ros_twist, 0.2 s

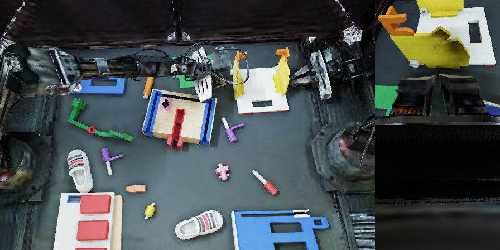R 251 -352 23, -3 96 -28, -100 -2 1, 0. L 244 -129 45, 17 -71 -68, -99 -10 -14, 0. Camera -231 -17 837, 39 0 -92, -3 -100 -1

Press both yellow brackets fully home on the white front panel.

right_twist: {linear: {x: 0.001, y: 0.000, z: 0.002}, angular: {x: 0.00, y: 0.00, z: 0.00}}
right_gripper: {position: 0.000}
left_twist: {linear: {x: -0.005, y: -0.023, z: -0.041}, angular: {x: 0.01, y: 0.36, z: -0.24}}
left_gripper: {position: 0.000}
